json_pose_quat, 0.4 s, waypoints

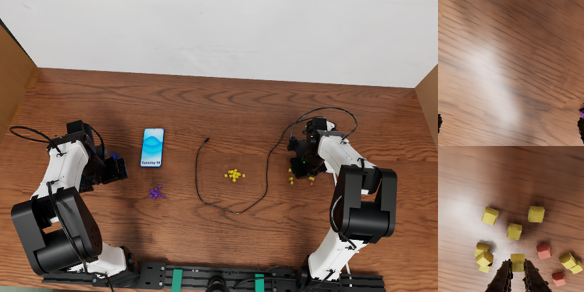R 334 -266 29, 1 -1 -100, 27 -96 1, 7. L 251 355 86, -1 -1 -100, 39 -92 0, 94. Camera -13 16 884, 46 0 -89, 5 -100 2
{"right": {"position": [0.334, -0.266, 0.029], "rotation": [0.003, 0.991, 0.136, 0.003], "gripper": 0.007}, "left": {"position": [0.251, 0.355, 0.086], "rotation": [0.003, 0.980, 0.197, -0.006], "gripper": 0.094}}

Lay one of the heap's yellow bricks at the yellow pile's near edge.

{"right": {"position": [0.334, -0.202, 0.062], "rotation": [0.002, 0.985, 0.171, 0.036], "gripper": 0.001}, "left": {"rotation": [0.004, 0.980, 0.196, -0.007], "gripper": 0.095}}
